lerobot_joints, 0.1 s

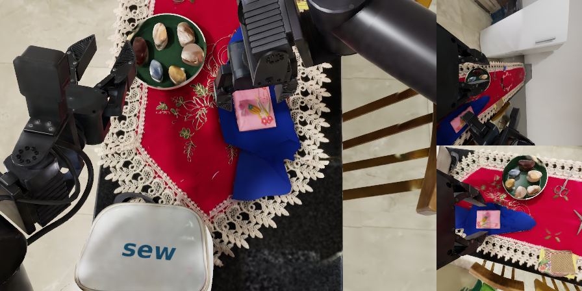R joints -93 -15 98 -63 -168 52 -72, 486 -17 48, 0 1 -100, 19 -98 -1, 75. L joints -13 12 10 -147 51 89 28, 507 193 176, 89 -15 -43, -17 -99 0, 45. Camera 158 17 846, 30 3 -95, 3 -100 -2
{"right_j1.pos": -92.9, "right_j2.pos": -15.1, "right_j3.pos": 98.4, "right_j4.pos": -62.9, "right_j5.pos": -167.8, "right_j6.pos": 52.3, "right_j7.pos": -71.6, "right_grip.pos": 72, "left_j1.pos": -13.3, "left_j2.pos": 11.7, "left_j3.pos": 10.1, "left_j4.pos": -147.2, "left_j5.pos": 51.2, "left_j6.pos": 89.2, "left_j7.pos": 27.8, "left_grip.pos": 44}

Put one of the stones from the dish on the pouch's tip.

{"right_j1.pos": -95.3, "right_j2.pos": -18.7, "right_j3.pos": 97.6, "right_j4.pos": -66.6, "right_j5.pos": -168.8, "right_j6.pos": 54.9, "right_j7.pos": -72.5, "right_grip.pos": 73, "left_j1.pos": -22.6, "left_j2.pos": 16.3, "left_j3.pos": 7.7, "left_j4.pos": -130.4, "left_j5.pos": 84.0, "left_j6.pos": 89.3, "left_j7.pos": 60.1, "left_grip.pos": 35}
